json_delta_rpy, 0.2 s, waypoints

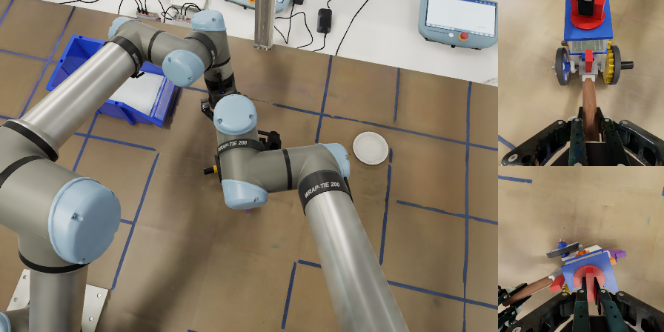R 505 -44 157, 1 0 -100, -99 -13 -1, 13. L 642 22 99, -38 -20 -90, -42 91 -3, 23. Camera 256 -122 972, 30 7 -95, 22 -98 0

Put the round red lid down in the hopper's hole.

{"right": {"position": {"x": 0.0, "y": 0.2, "z": 0.0}, "rotation": {"roll": -0.6, "pitch": 0.3, "yaw": -15.5}, "grip": 0.00}, "left": {"position": {"x": -0.1, "y": 0.0, "z": 0.1}, "grip": 0.00}}
